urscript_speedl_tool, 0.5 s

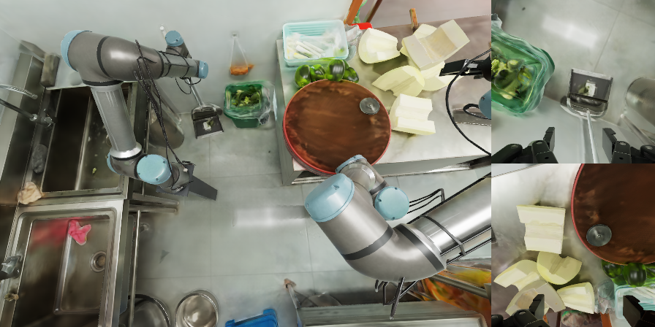R 586 550 406, 9 87 49, -99 1 15, 87. L -386 1038 822, -1 100 10, -91 3 -41, 57. Camera 980, -7 96 25, 100 7 0

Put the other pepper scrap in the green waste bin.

speedl(in_tool([0.000, 0.000, 0.000, 0.00, 0.00, 0.00]), a=5) # right
rq_move(1) # right
speedl(in_tool([0.108, 0.285, -0.145, -0.05, 0.00, -0.30]), a=5) # left
rq_move(86) # left
